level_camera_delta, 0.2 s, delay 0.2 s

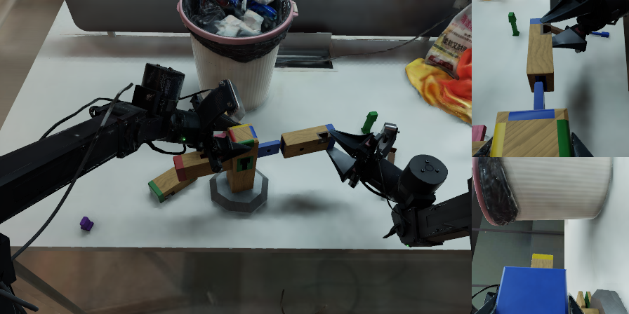R 208 582 461, -71 1 70, 0 100 -1, 44. L 19 529 425, 83 50 24, 27 0 -96, 48. Camera 716, 2 81 58, 100 -2 0

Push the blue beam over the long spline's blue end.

R496499502499499500486 L500500500500500500486
